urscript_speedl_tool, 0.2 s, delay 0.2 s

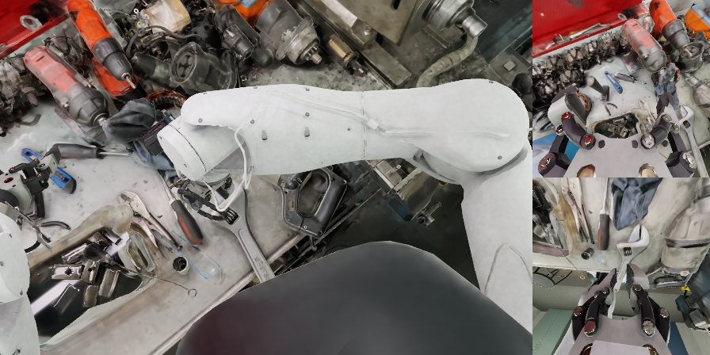R -97 793 255, -10 100 2, 72 6 69, 16. L -384 670 264, -24 57 79, 96 0 29, 120. Camera 941, 0 94 33, 100 0 0

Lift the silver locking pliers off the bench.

speedl(in_tool([0.022, -0.070, 0.031, -0.06, -0.06, 0.00]), a=5) # right
rq_move(223) # right
speedl(in_tool([0.000, 0.000, 0.000, 0.00, 0.00, 0.00]), a=5) # left
rq_move(0) # left
